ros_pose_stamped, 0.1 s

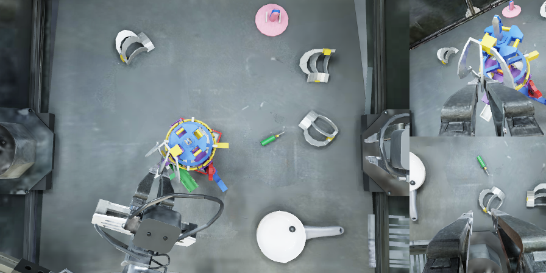R 3 -276 240, 2 42 -91, 100 0 2, 22. L -33 80 241, 85 -15 -50, -31 -92 -24, 2. Camera -4 6 721, 6 0 -100, 0 -100 0
right_pose: {position: {x: 0.0033, y: -0.2763, z: 0.2402}, orientation: {x: -0.689, y: -0.692, z: -0.161, w: 0.146}}
right_gripper: {position: 0.0219}
left_pose: {position: {x: -0.0334, y: 0.0798, z: 0.2414}, orientation: {x: -0.844, y: 0.197, z: -0.498, w: 0.028}}
left_gripper: {position: 0.0020}

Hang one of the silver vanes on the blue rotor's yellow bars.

right_pose: {position: {x: 0.0033, y: -0.2762, z: 0.2402}, orientation: {x: -0.689, y: -0.692, z: -0.161, w: 0.146}}
right_gripper: {position: 0.0221}
left_pose: {position: {x: -0.0337, y: 0.0807, z: 0.2382}, orientation: {x: -0.845, y: 0.197, z: -0.496, w: 0.030}}
left_gripper: {position: 0.0000}
